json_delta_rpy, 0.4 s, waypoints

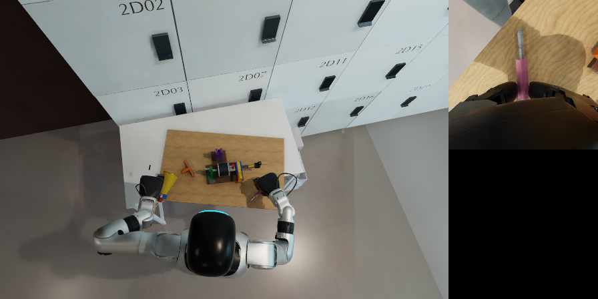R 261 -174 34, -13 12 -99, 72 70 -1, 12, tips -26 77 133, -25 94 125, -55 42 57. L 220 256 85, 11 -4 -99, 96 -24 12, 12, tips 24 72 126, 29 93 125, 56 43 50. Camera -14 -21 1181, 36 2 -93, 8 -100 1

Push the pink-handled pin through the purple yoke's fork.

{"right": {"position": {"x": 67.7, "y": 43.6, "z": 113.3}, "rotation": {"roll": 8.0, "pitch": 1.3, "yaw": -7.0}, "grip": 0.00, "index": {"index_x": 0.0, "index_y": 0.1, "index_z": 0.0}, "middle": {"middle_x": 0.0, "middle_y": 0.0, "middle_z": -0.1}}, "left": {"position": {"x": 103.6, "y": -25.4, "z": 49.2}, "rotation": {"roll": -21.3, "pitch": 5.1, "yaw": 15.5}, "grip": 0.00, "thumb": {"thumb_x": 0.0, "thumb_y": 0.2, "thumb_z": -0.1}}}
